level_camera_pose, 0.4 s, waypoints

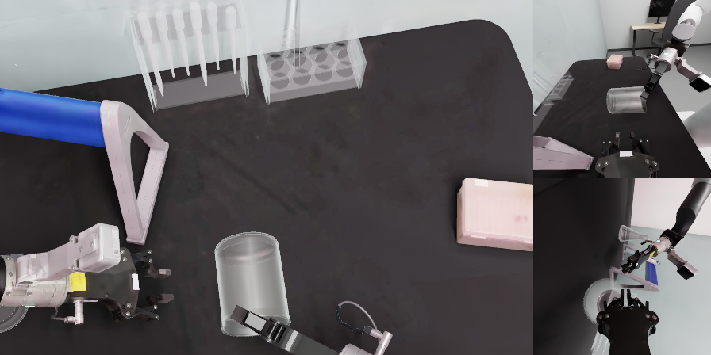R -30 892 211, -85 21 48, -26 -96 -4, 7. L -140 912 257, 77 62 15, 16 4 -99, 26. Camera 1002, 0 91 41, 100 0 0
R493723303415521548474404496007 L465728314577562515516504401026

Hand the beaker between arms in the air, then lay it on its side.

R493727302415521549474404497000 L465728314577562515516504401027
